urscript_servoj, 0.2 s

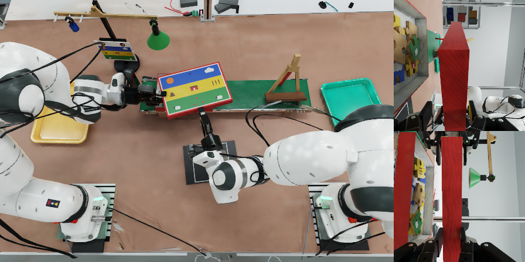R joints 75 29 5 -126 -113 97 66, 330 34 199, 97 26 0, 0 0 100, 28. L joints -10 23 1 -138 -95 90 71, 400 181 192, -8 -100 1, 1 1 100, 55. Camera -39 29 1042, 32 3 -95, -1 -100 -3
servoj([1.3159, 0.5085, 0.0920, -2.1989, -1.9690, 1.6936, 1.1435]) # right
rq_move(175) # right
servoj([-0.1827, 0.4097, 0.0201, -2.4065, -1.6532, 1.5635, 1.2424]) # left
rq_move(97) # left

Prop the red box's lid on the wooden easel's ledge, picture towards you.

servoj([1.3167, 0.5073, 0.0923, -2.1998, -1.9639, 1.6903, 1.1419]) # right
rq_move(255) # right
servoj([-0.1882, 0.3720, 0.0186, -2.4256, -1.6629, 1.5779, 1.2380]) # left
rq_move(98) # left
